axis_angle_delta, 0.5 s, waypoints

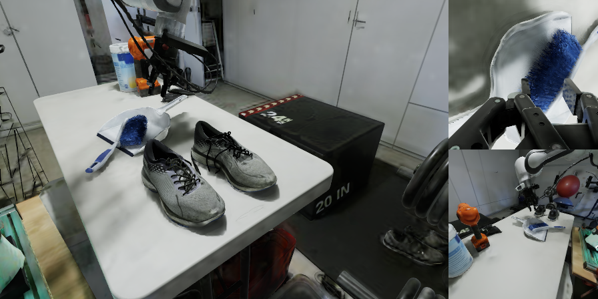R 544 141 146, -40 0 -92, -92 6 40, 41. Camera 145 -606 436, 57 63 -53, 73 -68 -3

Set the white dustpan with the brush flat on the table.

position: -1.8 -0.4 0.4; rotation: 0.80 -0.32 0.51 1.9; gripper: 4.2
